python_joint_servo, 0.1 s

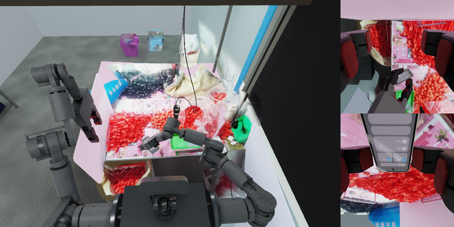R joints -22 115 -163 49 -137 69 -146, 534 131 67, 37 35 -86, -62 78 4, 57. L joints -54 86 124 -15 -20 -130 103, 463 409 363, 0 3 -100, 100 2 0, 106. Camera -106 -6 1230, 62 -4 -78, -4 -100 1
right.servo_j([-0.386, 2.012, -2.842, 0.863, -2.399, 1.202, -2.554])
right.gripper.move(0.057)
left.servo_j([-0.946, 1.502, 2.171, -0.262, -0.354, -2.269, 1.806])
left.gripper.move(0.106)

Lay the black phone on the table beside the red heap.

right.servo_j([-0.431, 2.008, -2.840, 0.900, -2.416, 1.130, -2.691])
right.gripper.move(0.046)
